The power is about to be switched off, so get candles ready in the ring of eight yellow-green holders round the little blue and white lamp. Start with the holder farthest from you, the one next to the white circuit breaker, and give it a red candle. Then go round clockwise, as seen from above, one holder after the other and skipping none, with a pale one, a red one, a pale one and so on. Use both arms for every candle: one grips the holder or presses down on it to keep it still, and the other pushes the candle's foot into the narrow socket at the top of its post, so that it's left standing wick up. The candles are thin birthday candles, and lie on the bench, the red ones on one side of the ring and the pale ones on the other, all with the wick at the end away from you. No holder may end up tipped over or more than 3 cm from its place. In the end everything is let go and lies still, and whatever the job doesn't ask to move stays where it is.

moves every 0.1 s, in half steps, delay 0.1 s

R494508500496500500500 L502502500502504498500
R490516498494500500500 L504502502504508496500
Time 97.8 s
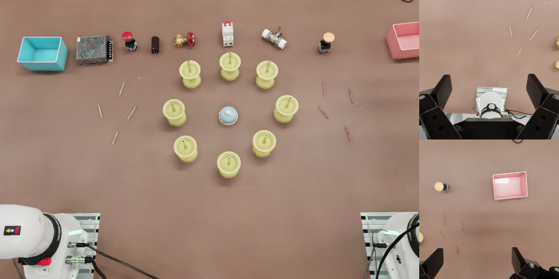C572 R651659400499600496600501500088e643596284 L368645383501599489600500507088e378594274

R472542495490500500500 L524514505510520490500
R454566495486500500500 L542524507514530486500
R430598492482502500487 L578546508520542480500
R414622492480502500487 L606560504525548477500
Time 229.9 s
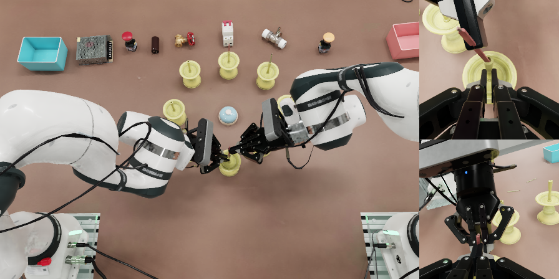C572 R511730317414549487500525597003e616600282 L509744315571570495492501400007e415604280

R505510476540502493497 L498508490
R507510476538502493497 L500508490
R506508480524500493497 L500508490
R506508482514500494497 L500508488
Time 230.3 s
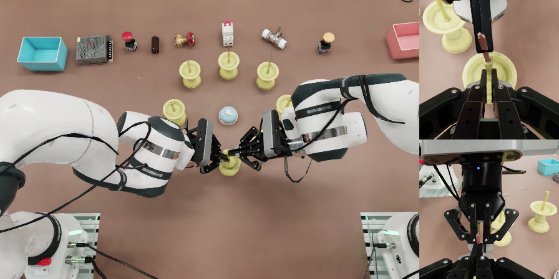C572 R511731316414551499501504600003e616599280 L509744315571570495492501400007e415604280

R508508484504500494497 L500508490
R508506484 L500508490
R508506484 L500508490
R508506484 L500508490
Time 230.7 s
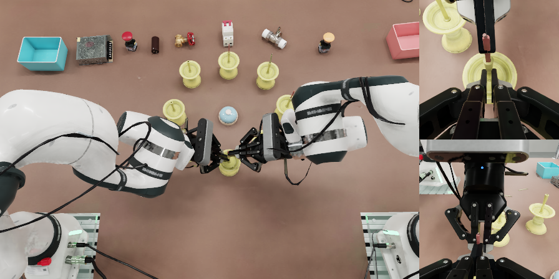C572 R511731315414551501501501600003e616599279 L509744315571570495492501400007e415604280

R508506484 L500508490
R508506484 L500508490
R508506484 L500508490
R508506484 L500508490
R508506484 L500508490
R508506484 L500508490
R508506484 L500508490
R508506484 L500508490
R508506484 L500508490
R504504490 L500504492
R500502496 L500500496
R500502496500500494529 L500500496498502502524
R502502496500500494529 L500500496498502502524
R502502496500500494529 L500500496498502502524
R500498496500500496518 L502496498498502502513
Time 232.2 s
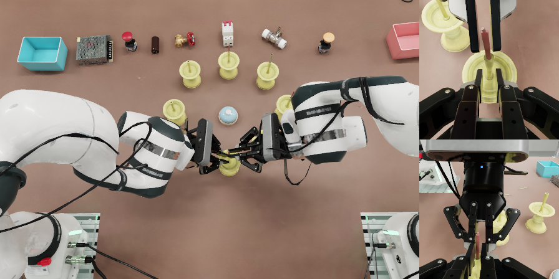C572 R511732316414552501501500600013e616599279 L509745315571570495492501400018e415604280

R498492496500500498506 L506488500
R498488496 L508482502
R498486496 L506482502
R500488496 L504484500
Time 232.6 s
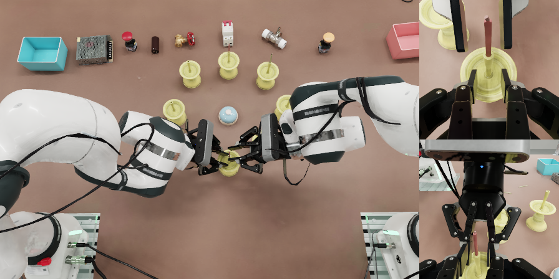C572 R511733316415553501501501600032e615600280 L509746315570571493491499400031e416604280

R502488496 L500488500
R504488498 L498490498
R504488498 L496492498
R504488498 L496494498
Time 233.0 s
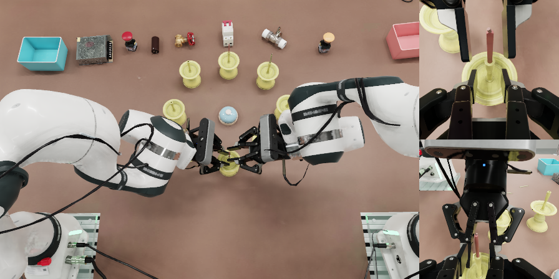C572 R510733315415553501501500600032e615600280 L510745315570571493491499400031e416604280

R510488500 L490488500
R516488500 L484480502
R530480507 L466456505
R542474511 L448434509
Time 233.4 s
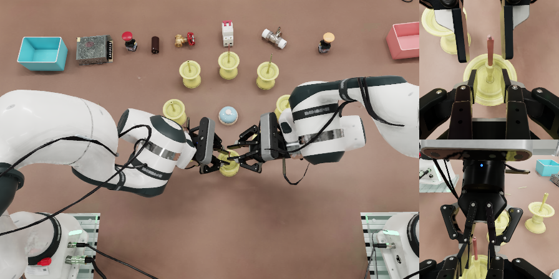C572 R510731316415553501502500600032e616599278 L510743315570571493491500400031e414603279

R555456525 L417418522490486506500
R565438536 L391408531482472512500
R561414547502498500500 L371416541474460517500
R551394551502496500500 L361428545472452519500
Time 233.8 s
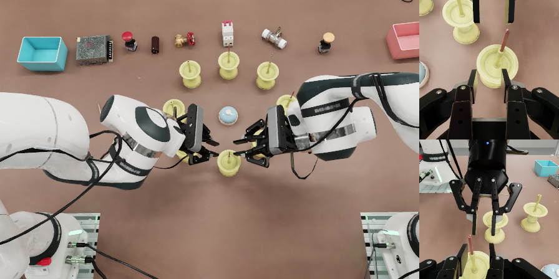C572 R516725319416554500501501600032e622596274 L499733321566575495499494400031e404597273

R521384553502490498500 L359448547467448521500
R493384550502486496500 L359466549465446523500
R455404545502480494500 L361482551463446525500
R421426544500478492500 L365492553461444525500
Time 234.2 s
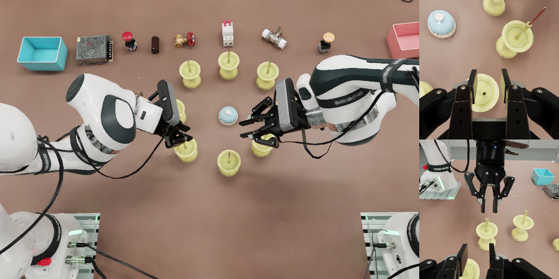C572 R518710326417555497497500600032e631593267 L481724329558582499524482405031e390593264

R395476538500476490500 L369500551459444523500
R377520531498474490500 L373506551457444523500
R376580519496476490500 L375512551457446523500
R378622515494478490500 L377516551457446523500
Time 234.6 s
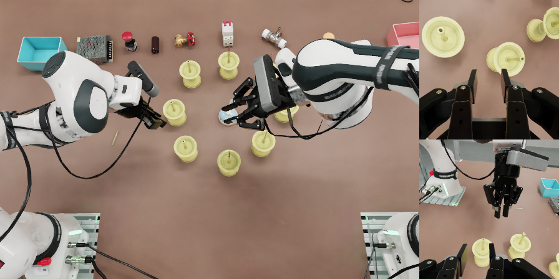C572 R505696331419558490485497599032e628594269 L458724340543590500558472424031e384592261

R396652512494482492500 L383520555457446523500
R412660510496486492500 L387522559457444523500
R430654508498490494500 L390532565457444523500
R442640507500494498500 L390542569455444525500
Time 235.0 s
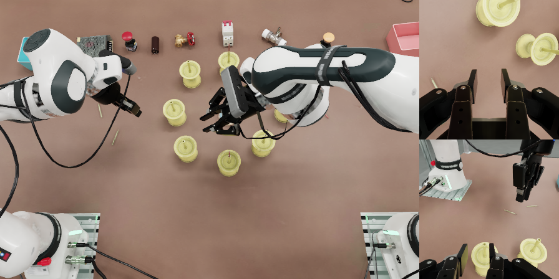C572 R492712330423562482478500597032e614601282 L438725348531595495582470451031e383592263

R454618507 L390554571453446525500
R462604505 L392562573453446527500
R472588505 L392570573453446527500
R476578505 L392574573453446527500
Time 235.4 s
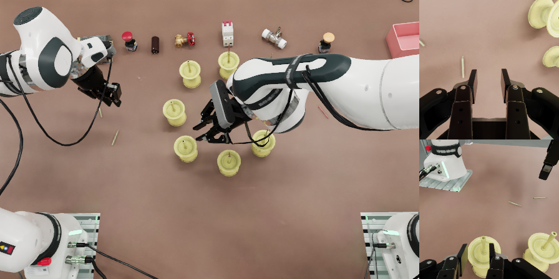C572 R486726329424563481476501597032e605608289 L420729357522596485596476484031e385594274

R482564508 L396580570453446527500
R484554508 L396584568453448525500
R488542508 L409586560457454523500
R490536508 L419588552461458521500
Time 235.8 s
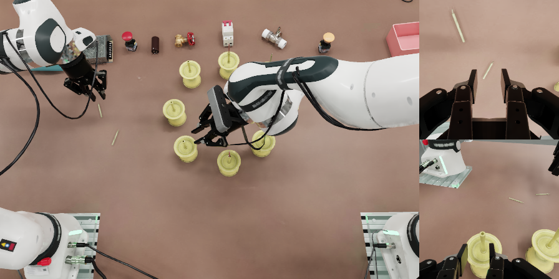C572 R485732329424562481476501597032e602611292 L404738366516594471598489517031e387600291

R490532508 L439588539472474515500
R492530508 L453584527480488510500
R492532506 L472568513486496504500
R492532506 L484550504490498500500
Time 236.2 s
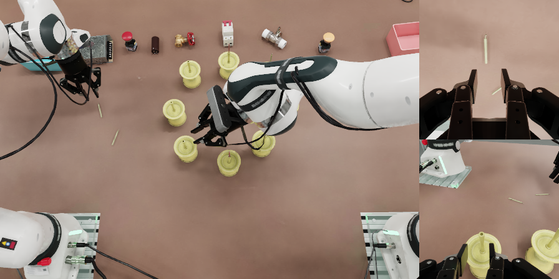C572 R485732329424562481476501597032e601611292 L396748372513592464595499532031e388608305

R494530506 L492532502492500500500
R494524506 L496520504
R496512504 L496514504
R498500504 L496514504e498512516
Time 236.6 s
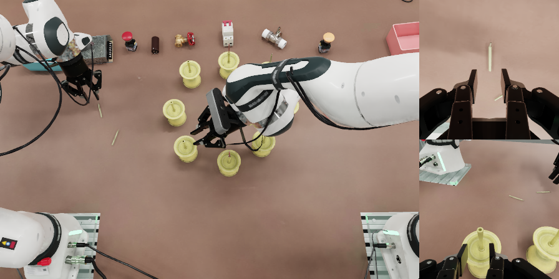C572 R484736329424562481475500597032e599613294 L394753372512591461595501532031e389611309

R500492502 L496514502
R502490502 L496514502
R504492500 L498514500
R506494498 L500510500
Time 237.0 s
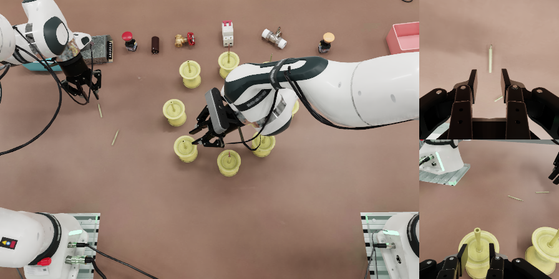C572 R483737330424562481476500597032e599614295 L393754372513591461595501533031e389611310

R506494498 L502506500
R506494498
R506494498
R506494498 L500496498
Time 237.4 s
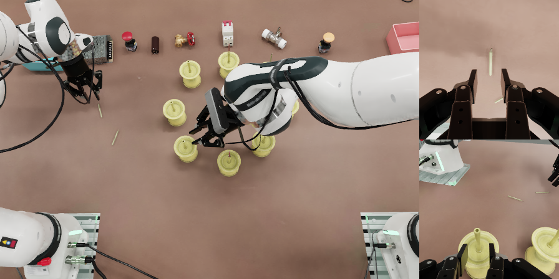C572 R483737330424562481476500597032e599614295 L394755372513590459595501532031e389613311

R506496498 L500496498
R508496496 L500496496
R508498496 L500496496
R506500496 L500496496
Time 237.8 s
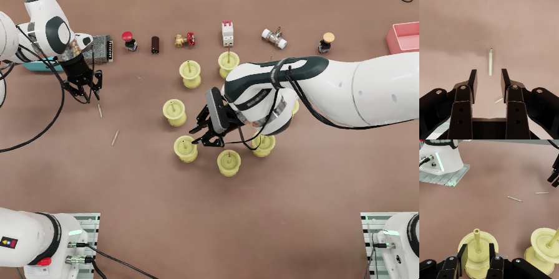C572 R483736330424562481476500597032e599614295 L394755373513590459595501532031e389613312

R504500496 L500496496
L500496496
L500496496
L500496496
